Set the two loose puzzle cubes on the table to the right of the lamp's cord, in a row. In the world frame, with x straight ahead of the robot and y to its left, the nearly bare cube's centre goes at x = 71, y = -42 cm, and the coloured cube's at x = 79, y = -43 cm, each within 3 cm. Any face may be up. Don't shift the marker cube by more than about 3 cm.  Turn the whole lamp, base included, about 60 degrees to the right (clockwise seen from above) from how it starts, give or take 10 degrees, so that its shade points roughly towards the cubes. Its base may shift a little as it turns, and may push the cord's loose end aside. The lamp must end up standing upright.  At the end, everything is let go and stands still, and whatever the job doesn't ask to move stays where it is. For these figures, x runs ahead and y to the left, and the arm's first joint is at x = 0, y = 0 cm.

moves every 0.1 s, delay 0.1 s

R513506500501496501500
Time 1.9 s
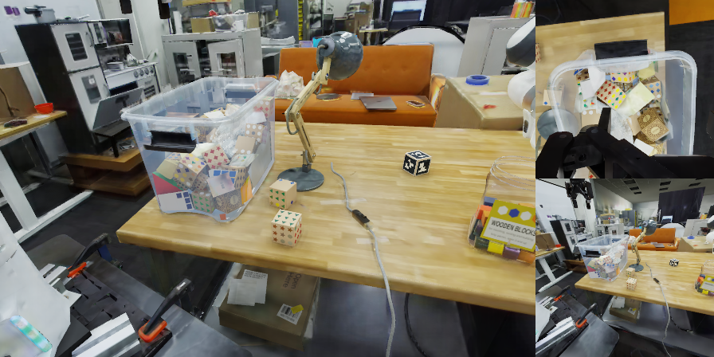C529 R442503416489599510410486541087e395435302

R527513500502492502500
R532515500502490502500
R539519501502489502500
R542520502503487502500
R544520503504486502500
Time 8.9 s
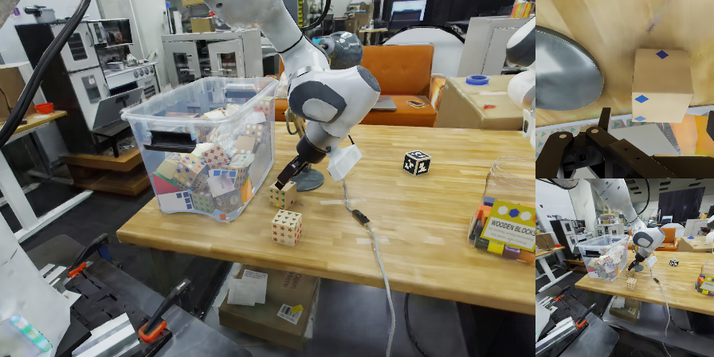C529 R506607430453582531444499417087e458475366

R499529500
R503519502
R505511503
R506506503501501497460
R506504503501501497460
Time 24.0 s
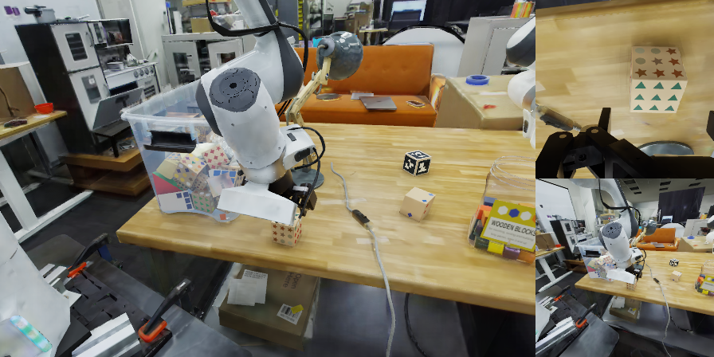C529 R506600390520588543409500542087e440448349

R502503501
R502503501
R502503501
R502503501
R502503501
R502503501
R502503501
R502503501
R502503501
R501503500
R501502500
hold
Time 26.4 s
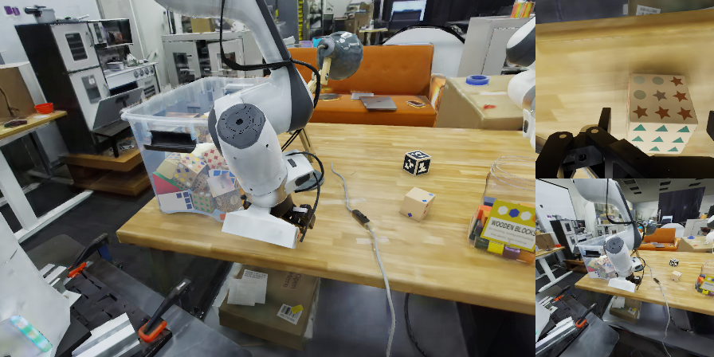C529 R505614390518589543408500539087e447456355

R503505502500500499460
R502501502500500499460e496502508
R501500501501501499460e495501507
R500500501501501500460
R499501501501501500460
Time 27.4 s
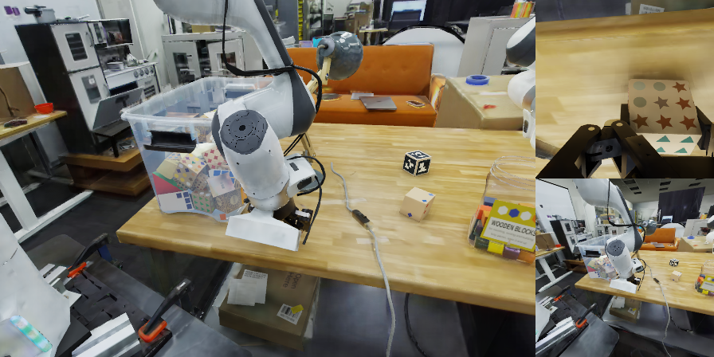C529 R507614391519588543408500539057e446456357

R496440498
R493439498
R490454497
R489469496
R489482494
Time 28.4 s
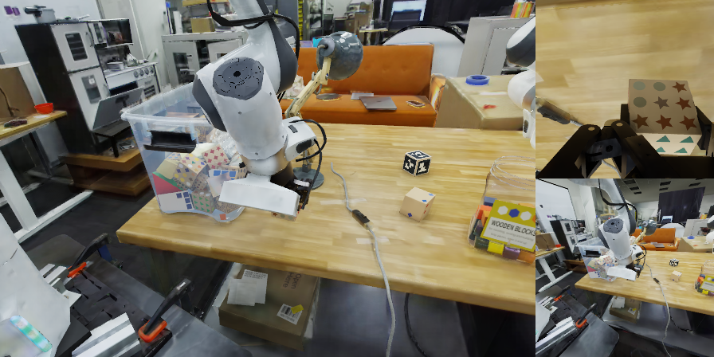C529 R506597391518589542408500540056e438446349

R501497499
hold
hold
R500502501
R500502501
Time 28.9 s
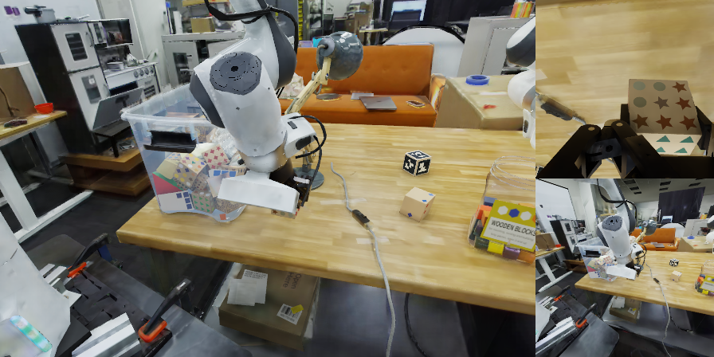C529 R506596390519588543408500540056e437445347

R500502501
R501502501
R501502500
R501502500
R501502500
R501502500
R501502500
R501502500
R501502500
R501502501
R501502501
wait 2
R502500502
R502500501
R501500501
hold
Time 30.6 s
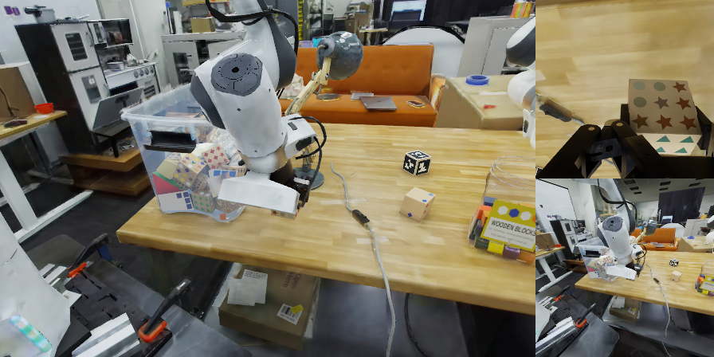C529 R506596391519589543408500540056e437446348

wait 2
R515498501499502498490
R530497502497504497490
R537497502496505496490
R544499501495506495490
R547500501494507495490
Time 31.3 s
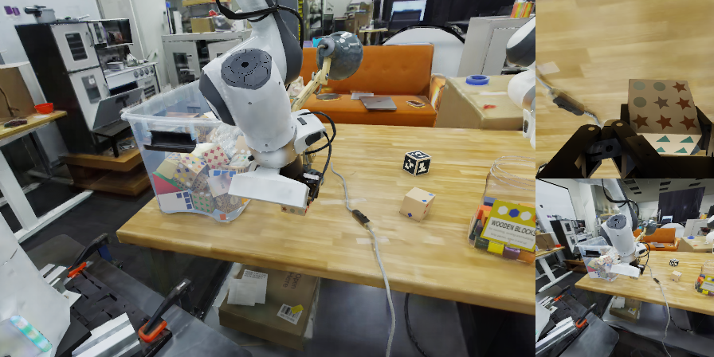C529 R513595392522588541410503543056e439447349

R550501500493508495490
R539502500494506496490
R540502502494506496490
R542502503494506496490
R548500504494507495490
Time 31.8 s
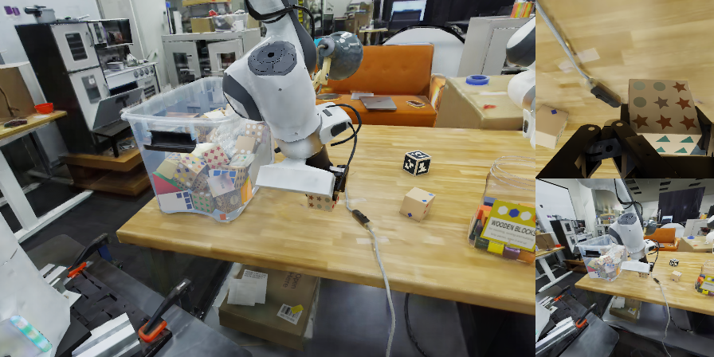C529 R528594393529589534413510549056e443452353

R538501504495506496490
R539502506495506496490
R541502507494507496490
R547501509494508495490
R537501508495506496490
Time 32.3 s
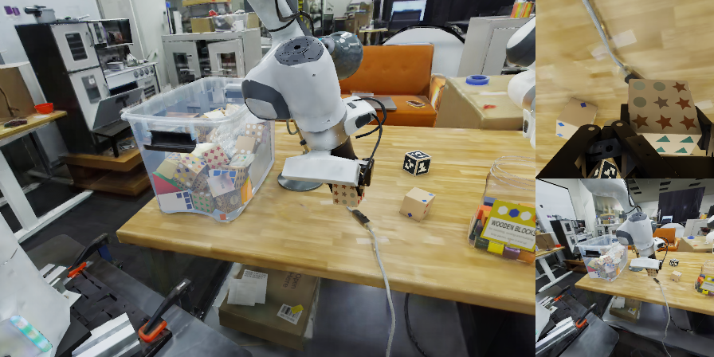C529 R543593395535590527417515554056e447457358

R538502510497506496490
R541502512498506497490
R547501514499506497490
R537502512499504498490
R538503514500504499490
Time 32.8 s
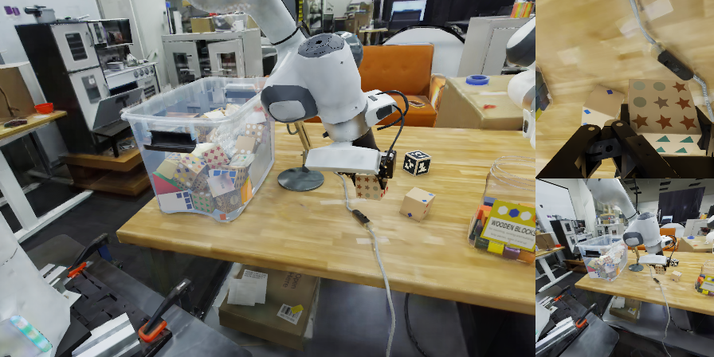C529 R557593399540589522422520560056e449465365

R539504517501504500490
R545503520502505500490
R536503516501503499490
R538504518503503500490
R539504520504503501490
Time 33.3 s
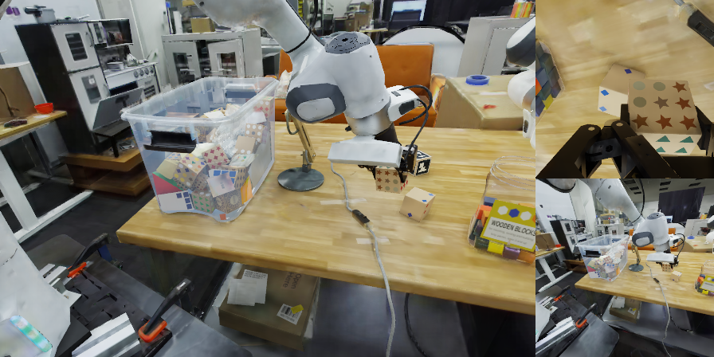C529 R570592405542588522425519564056e452473370

R545503522505504502490
R538503517504503501490
R540504516505503501490e523532497
R542505518506503502490e526536494
R547505521507503502490
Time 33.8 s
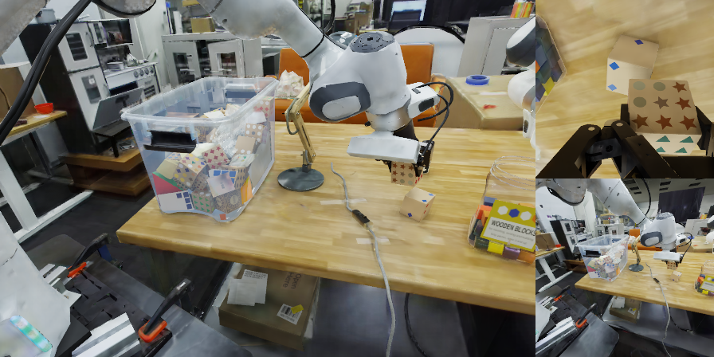C529 R582592412541588525428515568056e457483372

R539504517506502502490
R540510518506502502490
R541515520507503502490
R544518523508503502490
R537531519508503502490
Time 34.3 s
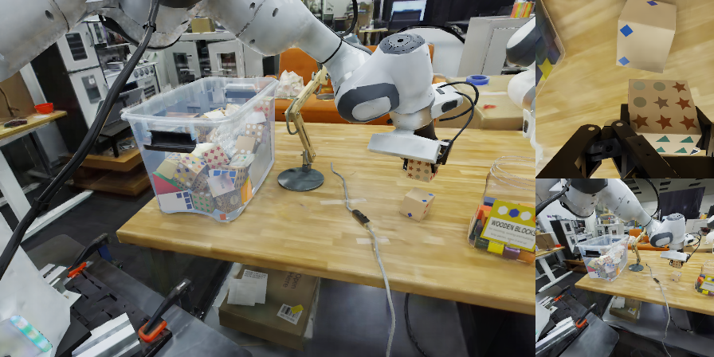C529 R594594418540587530430508571056e464495370

R529542514508503502490
R521541509507503502490
R515541507505502501490
R511538506504501500490
R508531506504500500490
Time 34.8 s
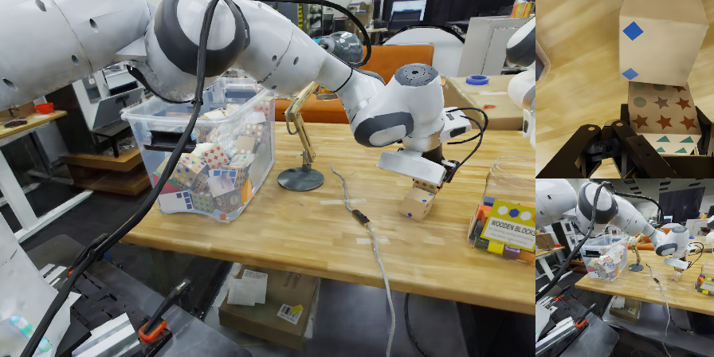C529 R601608421539586533433502574056e471514366

R507526505503500500490
R508516503503500500490
R508507502
R507503500503500500531
R504503499502500500531
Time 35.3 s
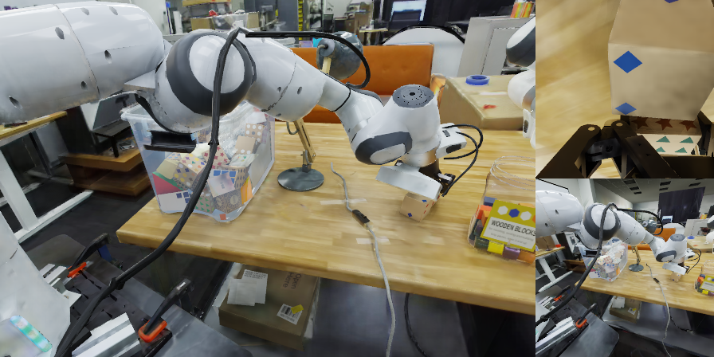C529 R602615422540585534433501574057e472526363

R503503498502500501531
R503502498502500501523
R500485496502500501515
R497469493501500501505
R493453492
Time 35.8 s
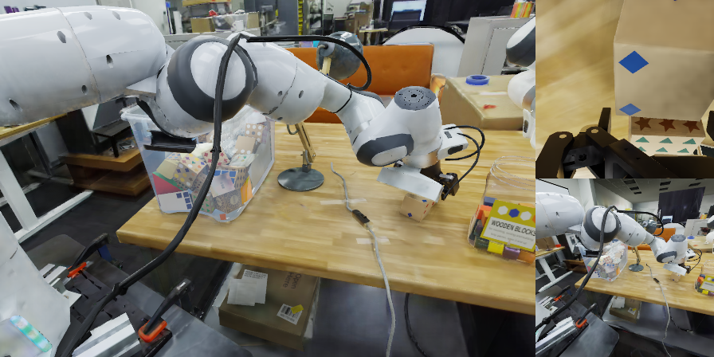C529 R603615422540585535433501575087e472525362

R487442491e493416512
R484454493e493426510
R480472495
R480489495499498502500
R482500494
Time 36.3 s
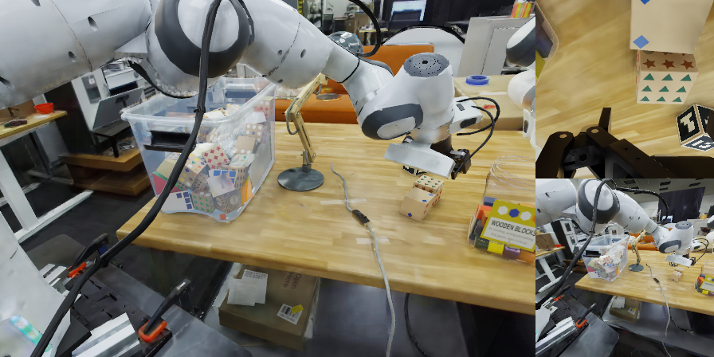C529 R604599421540584536434499575087e472511363

R485503494
R487502495
R488501495
R489504492
R491509489498501503500
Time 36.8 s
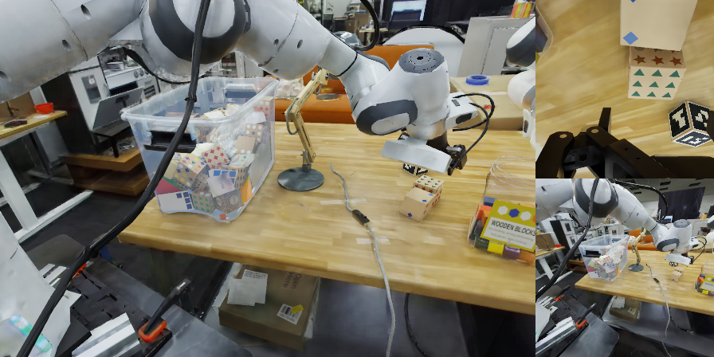C529 R602597422541583537432501574087e471507364

R493513488498501503500
R496513490
R499510495
R501504499
R503500501
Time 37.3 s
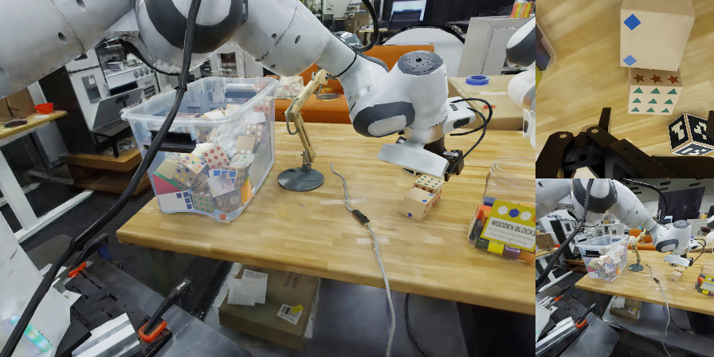C529 R599600419539585535433500574087e471504365

R504499502
R504499502
R504499502
R503500502
R503501501
R502502500
R502502500
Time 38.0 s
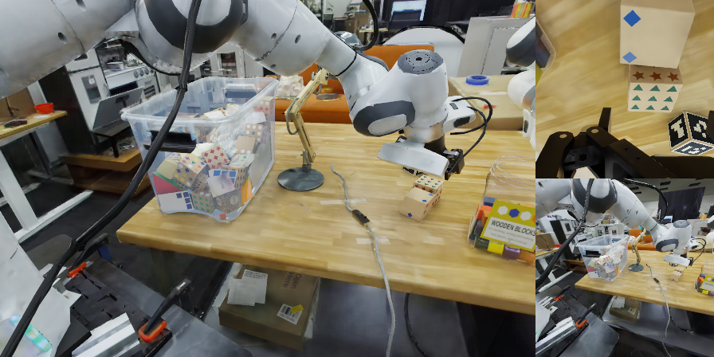C529 R600599420539585535433500574087e471504365

R502503500
R502503499
R502502499
R501501499
hold
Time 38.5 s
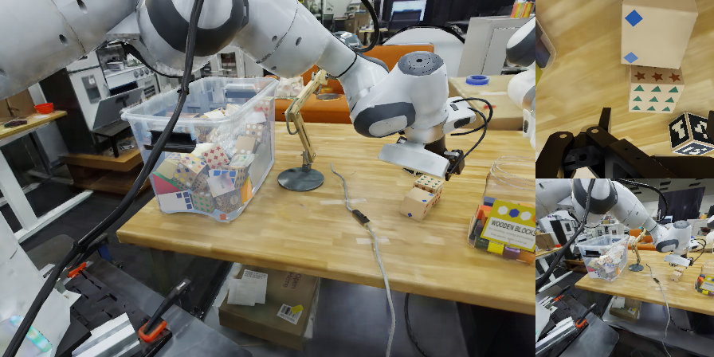C529 R600600420539585535432500574087e471505364

hold
hold
hold
hold
hold
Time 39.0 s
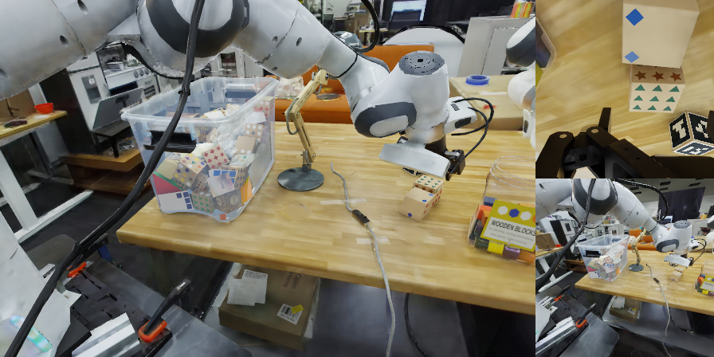C529 R600600420539585535433500574087e471504365

R488487507498499502500
R476474514497497503500
R463458522495496505500
R451446527495495506500
R443440526494495508500
R438439522493495509500
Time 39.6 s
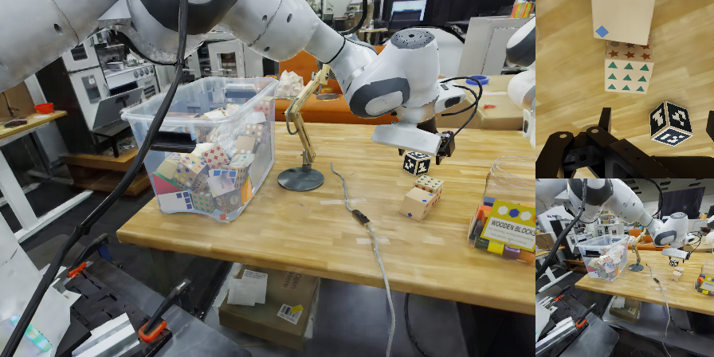C529 R594590428535587533429502570087e466498368

R437441518493495509500
R437444516493495509500
R437446516493495508500
R437447517493495508500
R436449519494495508500
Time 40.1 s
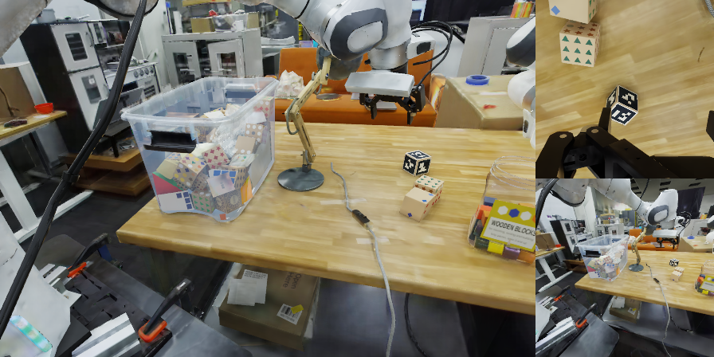C529 R577568439526593527424502565087e455481373

R436450520494495508500
R435453522494495508500
R435455523494494508500
R439464522495494507500
R445471521495495506500
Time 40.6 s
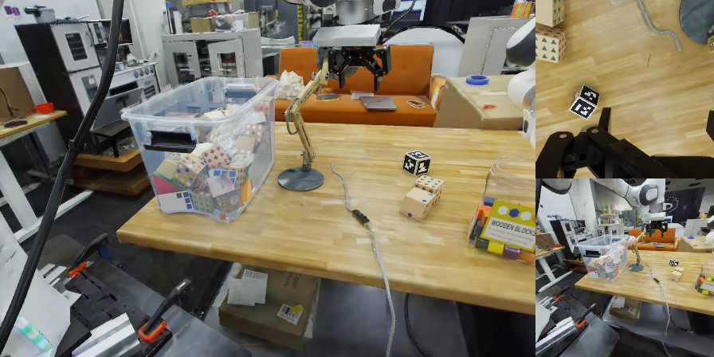C529 R556550449516597519420502560087e445470374

R450476520496495505500
R464484513497497504500e489486496
R465488515497497503500
R463490516498496504500
R460490520498496504500
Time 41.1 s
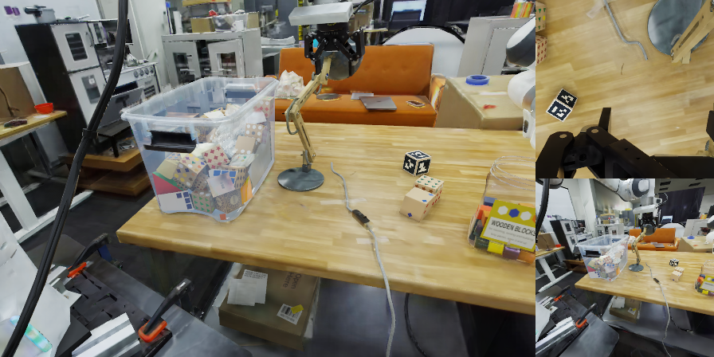C529 R543543456512598513417503556087e439467375

R462490520499496504500
R465492518499496504500
R469495515500497503500
R474497512501497503500
R476497510501498503500
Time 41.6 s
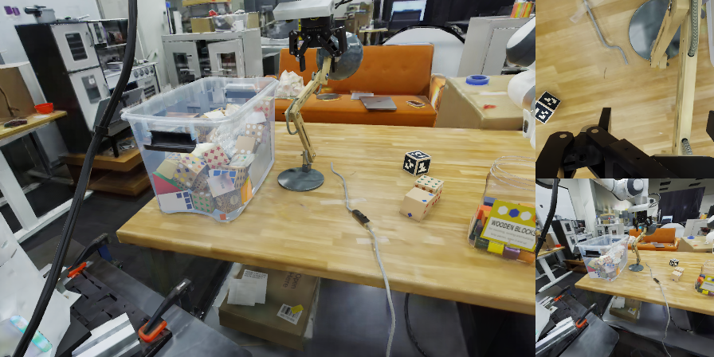C529 R533542462510599510416503554087e436466376

R477498508501498503500
R478497507501498503500
R479497508501498503500
R478497508501498503500
R479497507502498502500
